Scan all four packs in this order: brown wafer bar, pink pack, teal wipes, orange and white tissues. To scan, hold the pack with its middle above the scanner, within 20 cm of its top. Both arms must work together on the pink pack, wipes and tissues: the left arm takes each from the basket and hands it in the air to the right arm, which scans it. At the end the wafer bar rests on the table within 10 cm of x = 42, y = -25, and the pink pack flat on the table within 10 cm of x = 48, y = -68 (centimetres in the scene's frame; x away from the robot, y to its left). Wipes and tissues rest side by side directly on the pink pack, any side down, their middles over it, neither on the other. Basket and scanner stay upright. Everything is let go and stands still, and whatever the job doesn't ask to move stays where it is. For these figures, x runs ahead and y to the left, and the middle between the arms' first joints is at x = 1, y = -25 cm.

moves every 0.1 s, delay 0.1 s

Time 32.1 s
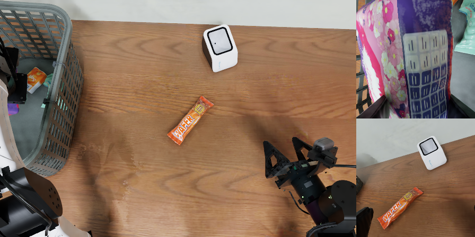C569 R557664301463522590586545524091 L393664331460588526592539506047

R468476509483486526500 L555412505515539513490
R468476509483486526500 L563425502512541514490
R469476510482486525500 L569438499509543513490
R469476510482486525500 L572447497508544513460
R469475509481486524500 L575461495505544511460
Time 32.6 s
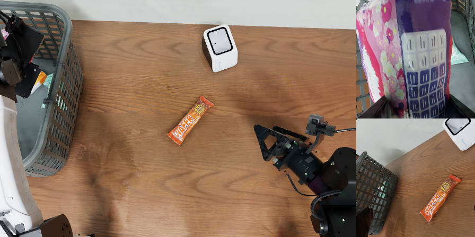C569 R549658307445527579567571522091 L410640333466578552582552476046

R469475509481485524500 L578471493503544510460
R469474509480485523500 L579482491502545509490
R469473508480485522500 L579488489502545508490
R470475507480485521500 L578491487502545506490
R471477507481485520500 L579491486504545505490
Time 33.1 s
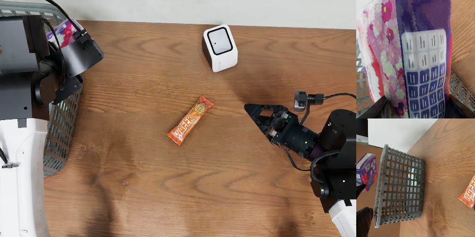C569 R538651315426526561538592507091 L441635332492577563548559435046

R474479506483486518500 L578502486502545503490
R476478505485486516500 L578511487499545502490
R476478505488488513500 L576511485500545501490
R476481505489489511500 L575510483501544500490
R477487506492492508500 L568511484502541499490
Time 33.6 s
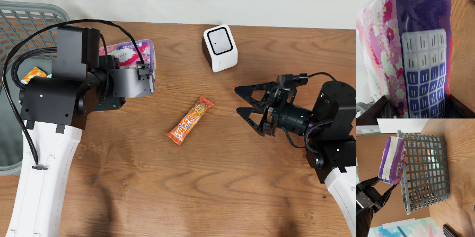C569 R530646320414521546519598490091 L469642328521581555504556417046

R479492507495496505500 L562509485502538498490
R484494504498497503500 L551506486503532497490
R489494501 L544503487504527496490
R494494501 L532499490503520496490
R495493502 L524496492502515495490
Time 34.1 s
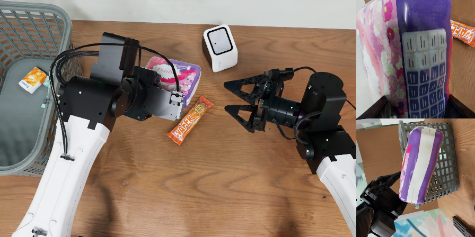C569 R525646321410519540514598485091 L487650324539582543472555421046

R496494502 L516494494502510495490
R496494502 L513491494503508495490
R496494502 L512489494503506495490
R496494502 L511489493503506496490
R496494502 L511489494503505496490
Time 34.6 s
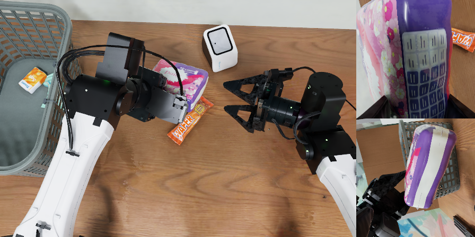C569 R524645321410519540514598485091 L489651324542582540468554423046

R498495503 L511489494503505496490
R499496502 L511489494503505496490
R499499502 L510489494503505496490
L510489494503505496490
L510489494503505496490
L510489494503505496490
L510489494503505496490
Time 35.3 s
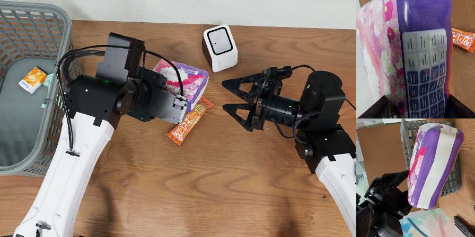C569 R524644321410518539514598486091 L490651324542582540467554423046

L509490494502504496490
L506491494502503497490
L503491496502502498460
L502492496502501498460
L501492497502501498460
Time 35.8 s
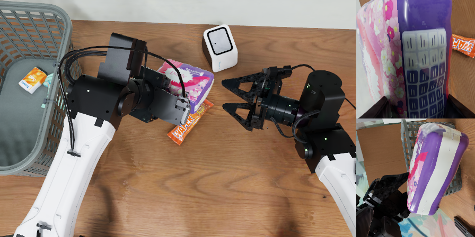C569 R524644322410518540514598486091 L492651323545581538466555424044

L501492497
L500492497
L500492497
L500492497
L500492497
L500492497
L500492497
L500493498
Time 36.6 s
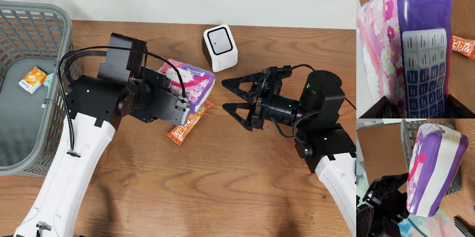C569 R523644322410518540514598486091 L492650323546580538466556424044

R500508502494501502500 L500498499
R499516504489502504500 L500503501499500500490
R498524506481504508500 L500505501
R497531506474506512500 L500504501
R490530509472506512500 L500504501
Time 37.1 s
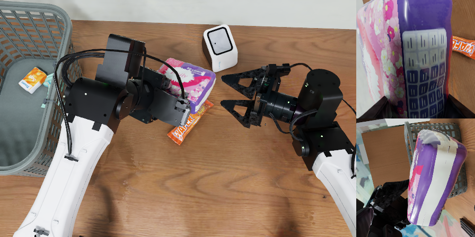C569 R523644325410514541508598482091 L492649323547579539466557425044

R483526512473505511500 L500504501
R477521512480504508500 L500504501
R475518512486503504500 L500504501
R476515511490503502500 L500503501
R477509513495503501500 L500503501
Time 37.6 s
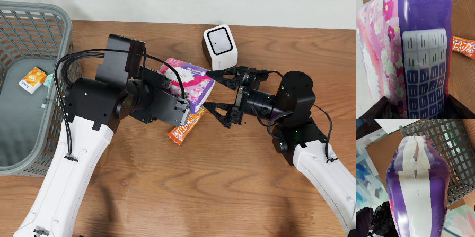C569 R515651329409513540496592462091 L492649323547579539466557425044

R482504512498503500500 L500503501
R486503511498503500500 L500503502
R494503507499503500500 L500503502
R499503505 L500502502
R501503502
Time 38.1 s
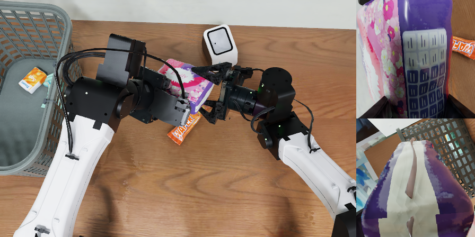C569 R507653333410514541495591459091 L492650323547579539466557425044

R501505500498501499500
R501505499498500499460
R501505499498500499460
R501505499498500499460
R501505499498500499460
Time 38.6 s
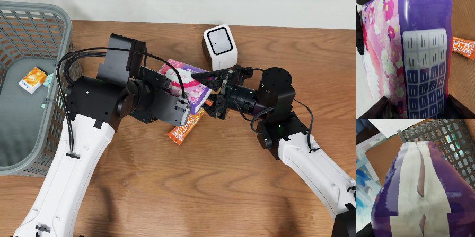C569 R507653333410514542495591459048 L492650323547580538466556424044

R501504499499500500460
R501503500499500500461
R501504499499500500461
R501504499499500500461
R502504499
R501504499
R501504499
R501504499
R501504499
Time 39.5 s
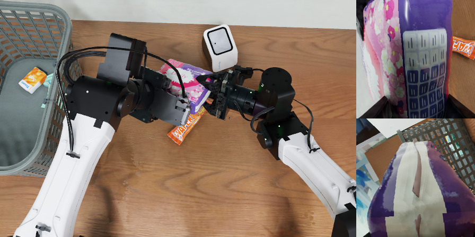C569 R507653333410514542495591459040 L492650323547580538466556424044

R501505499
R501504499
R501505499
R501505499
R501505499
R501505499
R501505499
R501505499
R501505499
R501505499
R501505499
R501505499
R502505499
R501504499
R501504500
R501503500
R501503500
R501504500
R501503499
R501503500
R501504500 L500499499501500500530
R501503500 L500499499501500500530
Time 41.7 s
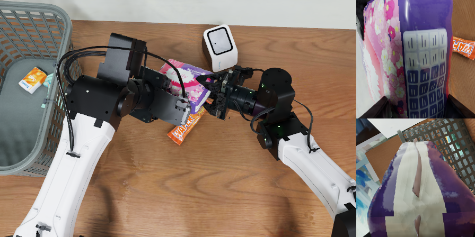C569 R507653333410514542494591459040 L492650323547580538466556424044

R501503499 L500500499501500500524
R499500497 L499501498
R499497497 L498501498
R499497497 L498501497
R499497497 L494494493
R499497497 L489486489
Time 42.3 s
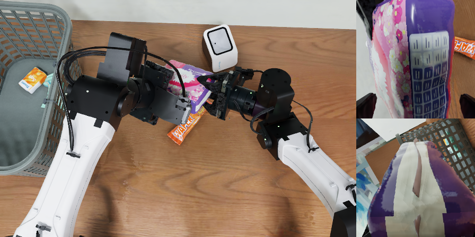C569 R508655334411515543494590457040 L493649323547579539466557425073

R499497497 L479473485499497501500
R499497497 L469463484500494500500
R502499506501502498490 L455468496499484498500
R505501516500505497490 L447479506497475496500
R511502535501512494490 L440490514495468494500
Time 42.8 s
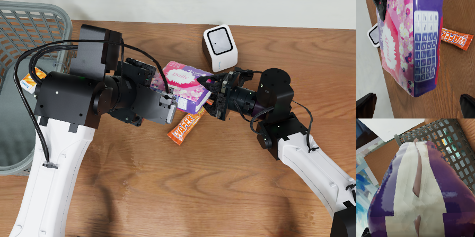C569 R508656333411516543494590456040 L485640320545580539470555422073

R516500553504518492490 L437495516494464493500
R523498570507524489490 L435495517494462491500
R531498580509528486490 L433496519495461491500
R538501585509530483490 L431499520496460490500
R541502586510531481490 L429501520496460489500
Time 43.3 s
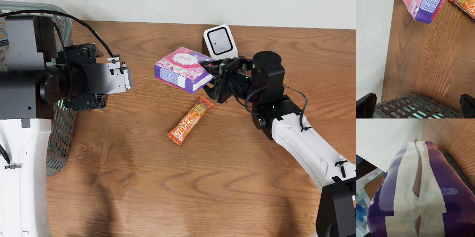C569 R511663349421528555496587451040 L460634327533577554510555417073

R543500583510530481490 L427504518496460488500
R545499579510529480490 L426504517497460487500
R544498569510527481490 L426510515496460485500
R542496562510525482490 L427515514496460484500
R538494550509521484490 L430525513494461482500
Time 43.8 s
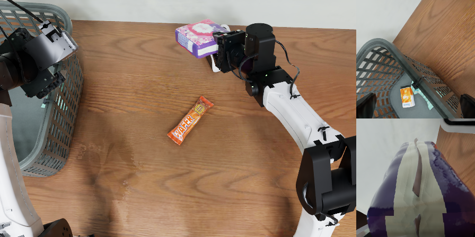C569 R525671379454541578502589454040 L430633337514573567559548435073

R534492543509518486490 L433532512493462480500
R530489533508515489490 L440545511490464477500
R526488527507512491490 L446554511489466475500
R520486518506509493490 L459566511486469474500
R516486514505506495490 L470574510484472473500
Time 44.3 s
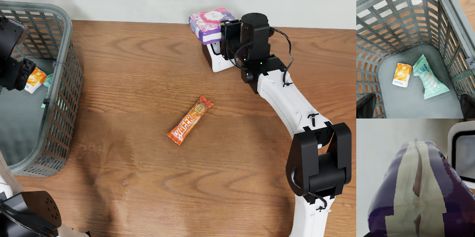C569 R532674390472543586507590457040 L407647344505577563590524464073

R514485511505505496490 L485578508483476474495
R512485510505504497490 L493580506482479476495
R512486509504504497490 L501575501483483480500
R512486509504504498490 L505572498483486482500
R512486509504504498490 L509561496484489486500
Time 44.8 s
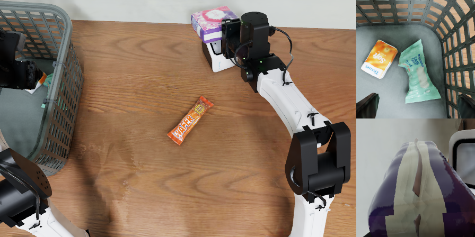C569 R533674391474543586508590457040 L402673349513586550599494485068

R511485509505503498490 L509553495486492489500
R511485509505503498490 L509542495489494492500
R511486509505503498490 L509536494490495494500
R521486507504505497490 L507528493492496495500
R531487504503507496490 L506523493493497496500
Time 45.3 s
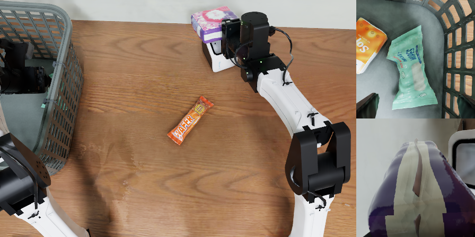C569 R533674391474543586508590457040 L403686350518589543598484493068

R550488498502510496490 L505520492493498497500
R564490490501512497490 L505520493494498497500
R577483481503514499490 L505520493494498497500
R581470477506515501490 L505520492494498497500
R580466471507515502490 L505520492493498497500
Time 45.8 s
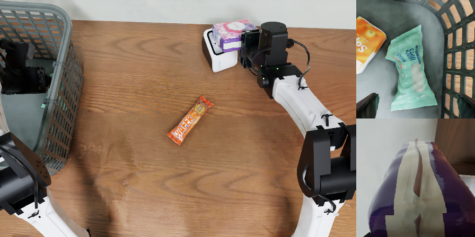C569 R552682386485550585505587450040 L403686350518589543598483494068

R577471467506514503490 L505519492493498497500
R572482463504513503490 L505518493494498497500
R569489460502513503490 L505518493494498497500
R565493458502512501490 L505518492494498497500
R563494457502512500490 L505518492494498497500
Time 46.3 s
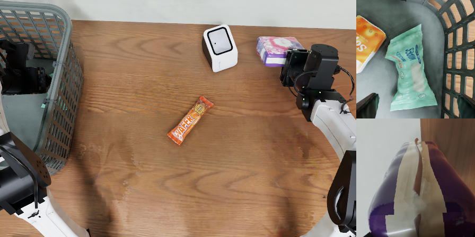C569 R583683370501551586493586449040 L403687350518589542598483494068

R562495456502512497490 L504518492494498497500
R561497454501512496490 L505518492494498497500
R558497455501512494490 L505518492494498497500
R556497456501512493490 L504518492494498498500
R550494460502511493490 L505518492494499498500
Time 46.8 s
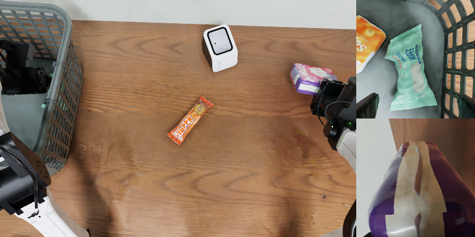C569 R607690349517556581483583447040 L403687350518589542598483494068

R545493464503510494490 L505518492494499498500
R534496474504508495490 L505518493494499498500
R525500482504505495490 L505518492494499497500
R514502490503503496490 L504518492494498498500
R509503495502501497490 L504518492494498498500
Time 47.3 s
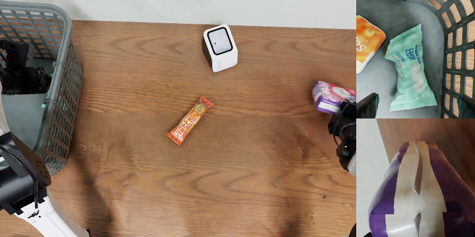C569 R621694336528555579478584449040 L403687350518589542598483494068

R506500498502500497490 L504518492494498498500
R506499499 L504518492494498498500
R506499499 L504518492494498498500
R507498499 L503514494495499498500
R507498499 L502512495495499499500
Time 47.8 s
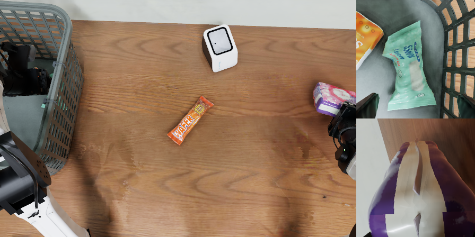C569 R621695335529553580479585451040 L404688349519589541598482495068

R507498499 L502512495495499499500
R507498499 L502512495495499499500
R506498499 L502511495496499499500
R506498499 L502510495496499499500
R505499499 L501509495496499499500
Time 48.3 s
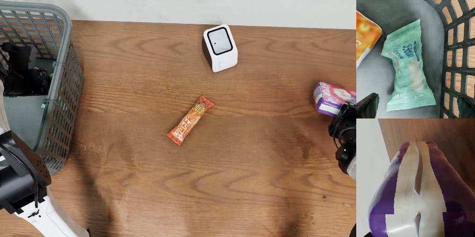C569 R621695335529553580479585451040 L404689349519589541598481495068

R505499499 L501509495496499499500
R505499499 L501509496496499499500
R504499499 L500508496497499500500
R504499499 L500506497
R504499499 L500506497
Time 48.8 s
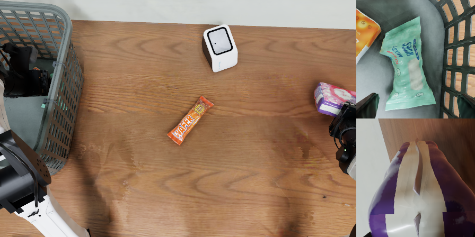C569 R622695335529553580480585451040 L404690349520590540598481495068

R504499500 L500506497
R504499500 L500506497
R504499500 L500506497
R504498500 L500506497
R504498500 L500506497
R503498500 L500506497
R502498500 L500506497
L500506497
L500504497
L499503498
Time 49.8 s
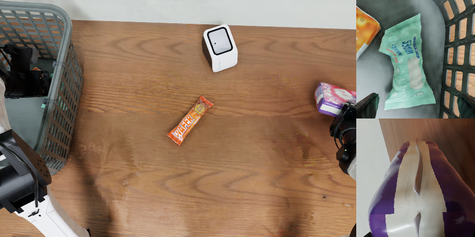C569 R622695335529553580480585451040 L404690348519590538598481496068

L499502499
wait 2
R501507500 L499512503499500502500
R501514500 L499523507499500505500
R500524498 L500535509498501506500
R498530496497500501490 L502541508497501505500
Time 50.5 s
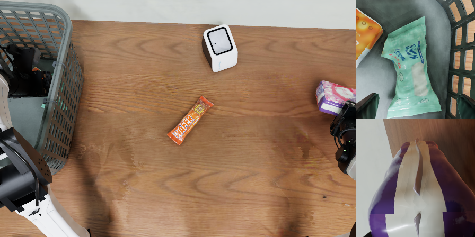C569 R623696336530550581482586453040 L404694350516591539599484496068

R498525497497500501490 L501539506497500504500
R498520497 L501535504497499502500
R499511498 L500526502
R499507498 L500519501
R498507498498500501514 L499510500
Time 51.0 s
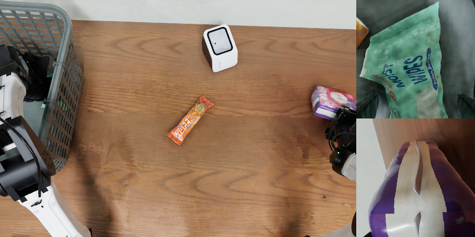C569 R623702336530551580481586452040 L405709353513592537599488495068

R498506498498500501508 L499505500
R498506498498500501506 L499502500
R498506498 L499502500
R498506498 L500503500
R498506498 L500502500
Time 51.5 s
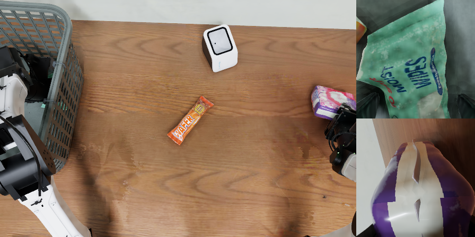C569 R623702336530551580481586452048 L405710353513592537599488496068

R498506498 L500502500
R499503500498500501516 L501501501501500500500
R500500502499500501516 L502499501
R500505501499501500523 L502499500
R500509501500500500515 L502499500
R498514495500500500512 L502499500
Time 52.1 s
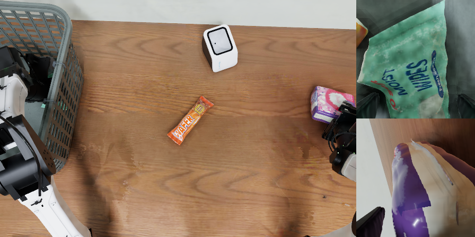C569 R623704336530552580481585451074 L405710353512592537599488496068

R495516487499500500506 L502499500
R491515477 L502499500
R490511473 L502499500
R490499471 L502499500
R490491470 L502499500
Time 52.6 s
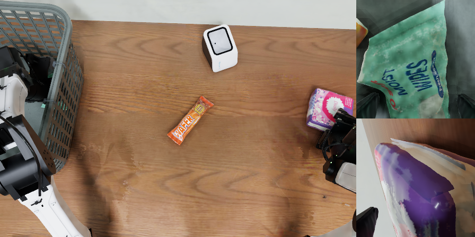C569 R620709330530553580481585451083 L405710353512592537599488496068

R491479472 L502499500
R492467476 L502499500
R493459481503500499500 L502499500
R494459483504500498500 L502499500
R494468485503500499500 L502499500
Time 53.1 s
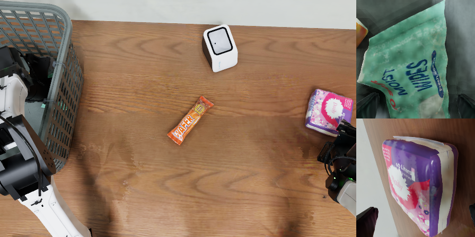C569 R616701318530555578480584449083 L405710353512592537599488496068

R495475487 L502499500
R496482490 L502499499
R497486492 L502499500
R498490495 L502499500
R498493497 L502499500
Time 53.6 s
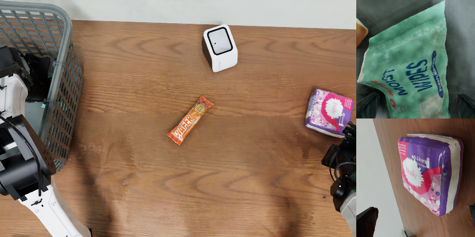C569 R615693314531553579480585451083 L405710353512592537599488496068

R498495498 L502499500
R499496498 L502499500
R499496498 L502499499
R499496498 L502499499
R499496498 L502499500
R499496498 L502499500
R499497499 L502499500
L502499500
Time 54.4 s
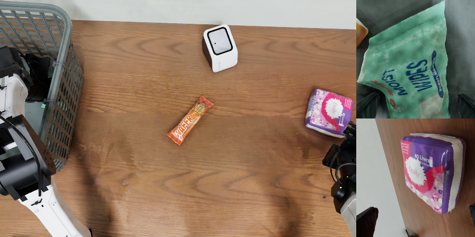C569 R615691314531553579480585451083 L405710353512592537599488496068

L502499500
hold
hold
hold
L502499500
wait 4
L501499499500501499495
L501499499500501499495
L500499500500501499490
L500499500501501499490
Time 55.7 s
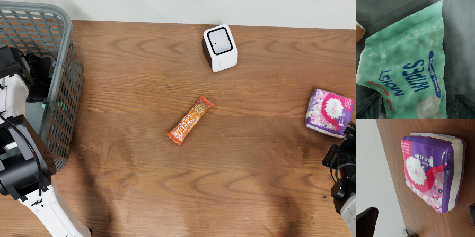C569 R615691314531553579480585451083 L406710353513592537599488496062

L499499500501501500490
L498499501501500500490
L498499501501500500490
L498498501501500500490
L498498501501500500490
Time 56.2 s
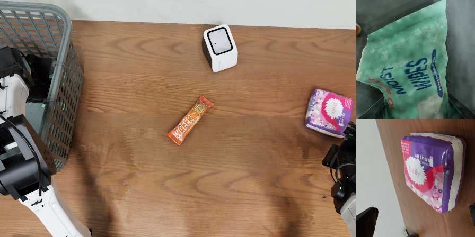C569 R615691314531553579480585451083 L406711353513592537599487495044

L498498501501500500490
L497498501501500500495
L497498501501500500495
R490502501501497502500 L491477503503499502495
R481504503502494504500 L484457506505497504505
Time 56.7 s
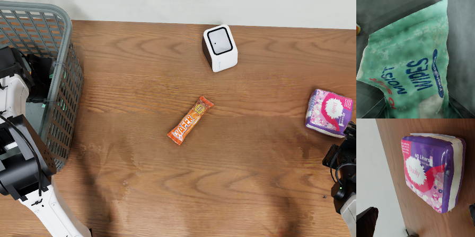C569 R614692313530553579480585451083 L406711353514592537599487495042

R473498507505490506500 L481439506510493503500
R467489513508487506500 L477425511516490504500
R460473521513483506500 L473405513524484502500
R455464526516479507500 L469396512529479499500
R449469525515476509500 L471394508533477496500
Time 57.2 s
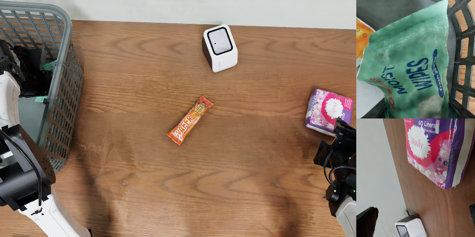C569 R604689317516547587484588455083 L404693354511588547599486503042

R445475523512474511500 L479400501532477492500
R442474520511473511500 L490406495531480487500
R441471518511472511500 L497408493532483484500
R441464516512472510500 L513409491532488481500
R441461514512471509500 L527410490532493479500
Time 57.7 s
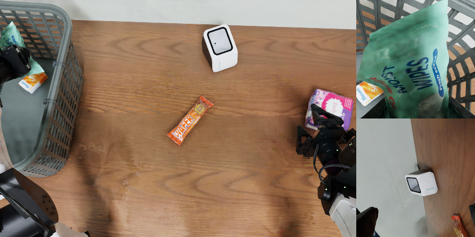C569 R584680324483533593488593465083 L401657357502558582594471518042

R441461511512471509505 L542419487529499475500
R441462508511471508505 L551428484527504473500
R441463505510471508500 L565444482521511471500
R442462502510470507500 L572456481517515470500
R443462500510470506500 L575470479511518471500
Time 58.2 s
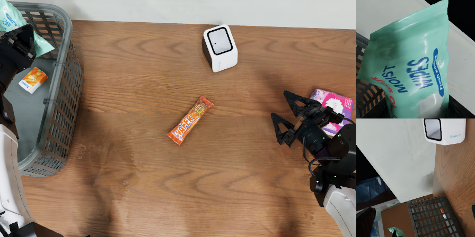C569 R562668328448516584491597476087 L420630352517520597581441498042

R444463497510470506500 L576479478507520472500
R444463494510470505500 L575487476503522474500
R445465492509470505500 L573492475501523476500
R448466491509472504500 L572497472498523477500
R451468490509473503500 L570500471496524479500
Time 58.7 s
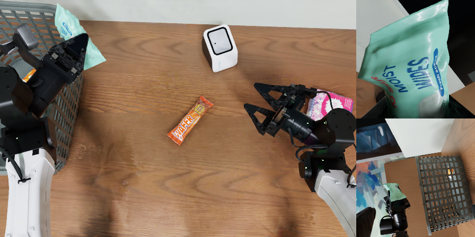C569 R540654326420501560493599489087 L453626343550501587552420471042

R456472490508476502500 L569501469494524480500
R460474490508478502500 L567502468493524481500
R465478495508483501500 L564509470490524483500
R468481500507488501500 L560514473487524484500
R472487504504492501500 L552511475488521486500
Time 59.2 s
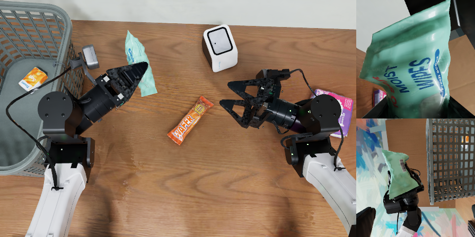C569 R524644323406494535493600500087 L484631329578493563519408466041

R476491506502495501500 L545509478488519488500
R484489505503497501500 L535506483490514490500
R490485504504499501500 L528502487492512492500
R494486505504500501500 L518499492494507494500
R495488505503501501500 L511498496496504496500
